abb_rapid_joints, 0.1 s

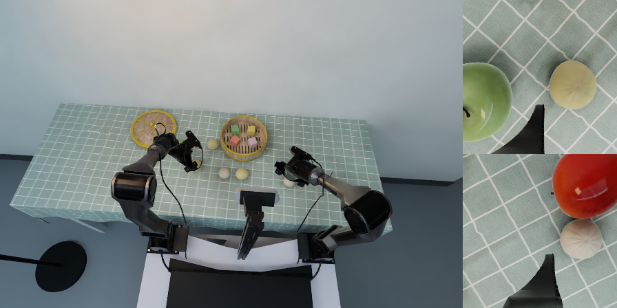R joints 35 87 -47 -21 49 79, 254 -188 92, 26 -13 -96, -50 -87 -2, 71. L joints -4 90 -49 -19 43 62, 299 233 85, 18 -23 -96, -78 -62 0, 75. Camera -168 43 1024, 48 2 -88, 6 -100 1
T_ROB_R: MoveAbsJ [34.9,87.5,-46.5,-20.7,48.6,79.4], vmax, fine, tool0;
T_ROB_R: g_MoveTo 71.3;
T_ROB_L: MoveAbsJ [-3.9,90.0,-49.4,-19.5,43.0,61.5], vmax, fine, tool0;
T_ROB_L: g_MoveTo 74.9;

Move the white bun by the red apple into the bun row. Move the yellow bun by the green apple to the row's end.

T_ROB_R: MoveAbsJ [35.5,87.3,-44.6,-21.2,48.1,80.4], vmax, fine, tool0;
T_ROB_R: g_MoveTo 72.0;
T_ROB_L: g_MoveTo 75.8;
